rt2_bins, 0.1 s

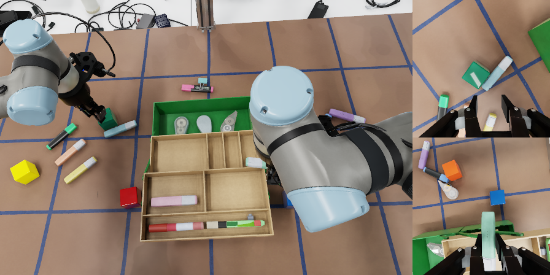R 377 -155 207, 4 -15 -99, -99 12 -6, 24. L 570 332 115, 0 0 -100, -49 -87 0, 41. Camera 183 -30 793, 41 4 -91, -1 -100 -5

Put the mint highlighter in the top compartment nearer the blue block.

0 120 138 128 127 130 133 255 127 148 125 128 128 121 136
